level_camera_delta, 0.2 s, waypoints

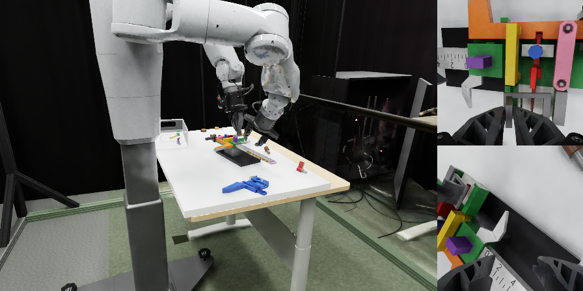R 128 342 1058, -33 83 44, 81 49 -31, 39. L 86 320 1155, 14 96 -23, -50 27 82, 5. Camera 422, 0 32 95, 100 0 0

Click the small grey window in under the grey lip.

R501500500500500500501 L501502501500500500495
